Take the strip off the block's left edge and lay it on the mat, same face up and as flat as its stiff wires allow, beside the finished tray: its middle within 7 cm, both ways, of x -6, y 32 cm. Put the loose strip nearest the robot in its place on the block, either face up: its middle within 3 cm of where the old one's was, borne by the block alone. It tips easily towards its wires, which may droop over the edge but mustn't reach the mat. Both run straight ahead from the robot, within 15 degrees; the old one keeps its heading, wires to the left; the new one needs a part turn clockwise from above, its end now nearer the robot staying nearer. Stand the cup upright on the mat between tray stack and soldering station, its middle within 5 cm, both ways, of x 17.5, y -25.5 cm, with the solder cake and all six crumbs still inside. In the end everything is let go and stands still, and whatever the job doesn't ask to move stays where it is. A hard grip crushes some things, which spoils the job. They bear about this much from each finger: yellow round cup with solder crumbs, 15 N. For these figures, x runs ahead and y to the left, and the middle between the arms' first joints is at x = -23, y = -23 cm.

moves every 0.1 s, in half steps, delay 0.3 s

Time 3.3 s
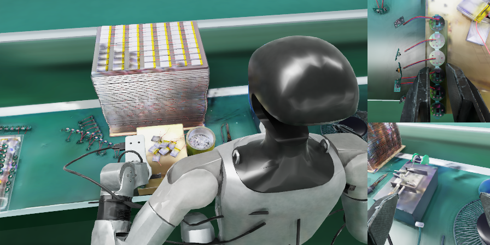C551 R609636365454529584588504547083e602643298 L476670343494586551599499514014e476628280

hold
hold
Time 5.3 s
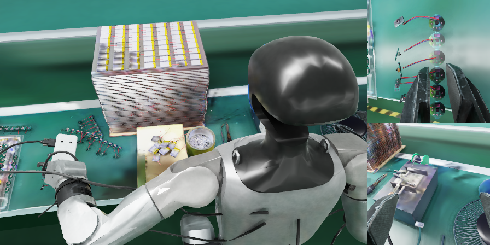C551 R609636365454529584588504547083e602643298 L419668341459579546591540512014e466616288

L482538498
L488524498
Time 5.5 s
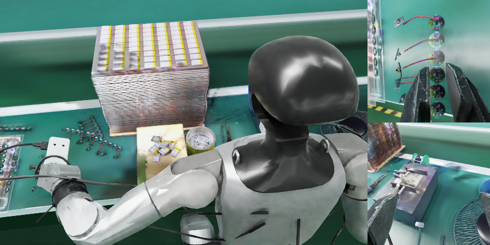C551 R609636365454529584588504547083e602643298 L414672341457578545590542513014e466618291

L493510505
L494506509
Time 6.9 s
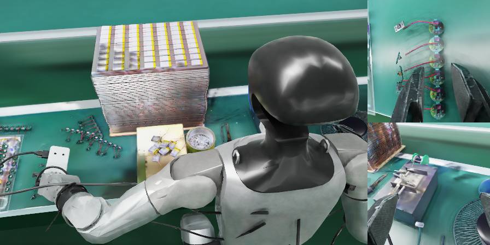C551 R609636365454529584588504547083e602643298 L412680340458578545590543510024e466623294

L498496502
hold
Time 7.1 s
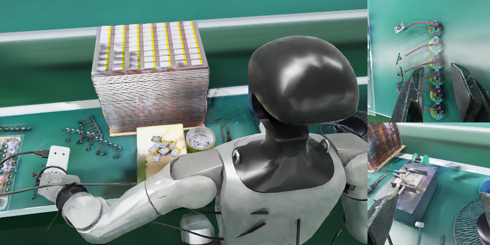C551 R609636365454529584588504547083e602643298 L412679341458578546590543510024e466623294

hold
hold
hold
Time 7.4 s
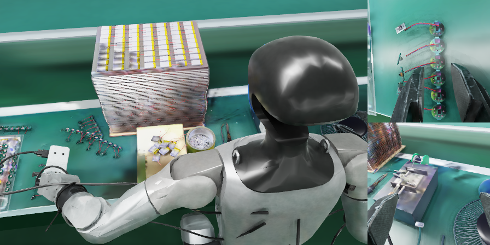C551 R609636365454529584588504547083e602643298 L412679341457578546590543510024e466623294

L504478501
L508456500
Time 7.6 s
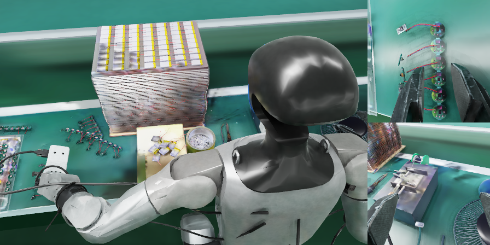C551 R609636365454529584588504547083e602643298 L412679341457578546590543510024e466623294

L516442509504498499500
L524440523507496495500
L536456542515476487500
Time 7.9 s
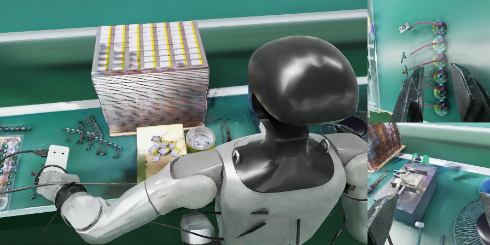C551 R609636365454529584588504547083e602643298 L412676339456579544589545509024e466620293

L544474554521456478500
L564496568525438466500
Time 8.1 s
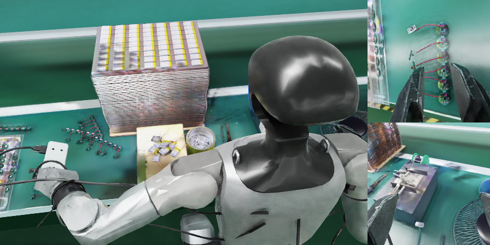C551 R609636365454529584588504547083e602643298 L414671340456578544589544510024e465617291

L575512571525430460500
L587522573521428457500
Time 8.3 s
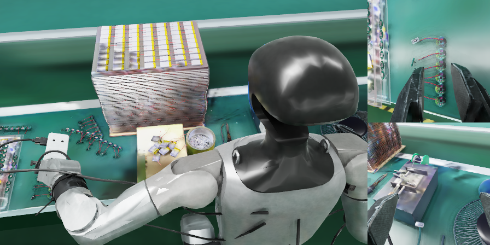C551 R609636365454529584588504547083e602643298 L417667347454577545589540523024e465618293

L590524569519430457500
L580518566516436462500
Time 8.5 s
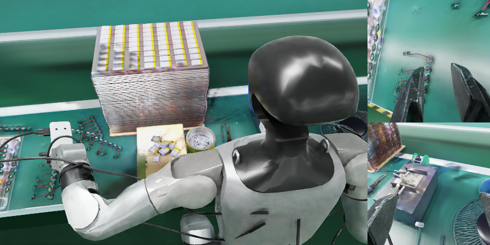C551 R609636365454529584588504547083e602643298 L420666353452576544586530540024e465622297

L571512560517440467500
L556512544509454475500
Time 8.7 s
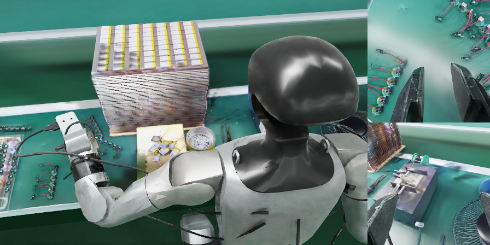C551 R609636365454529584588504547083e602643298 L428667361453579540577515562024e468631306

L548514534506464481500
L540518523499474485500
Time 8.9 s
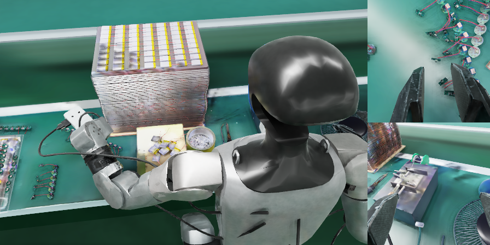C551 R609636365454529584588504547083e602643298 L436670368455583534560500580024e475640319

L543524521499482485500
L529512518500492492500
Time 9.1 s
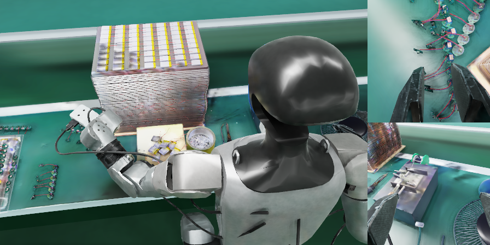C551 R609636365454529584588504547083e602643298 L440671370456585528548496588024e480642324

L519500518
L510492520
